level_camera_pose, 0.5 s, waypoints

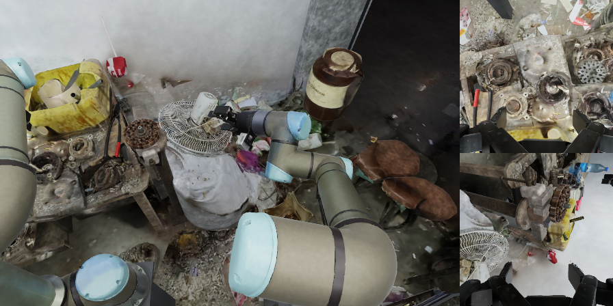R -44 720 619, -76 45 46, -52 -85 -3, 76. L -688 701 562, -1 100 8, -99 0 -16, 87. Camera 1002, 0 83 56, 100 0 0
R489680405424545546448415497076 L328675391499600508401500484087

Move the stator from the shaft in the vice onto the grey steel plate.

R469689393414524546473404499067 L328675390498600508401500484088
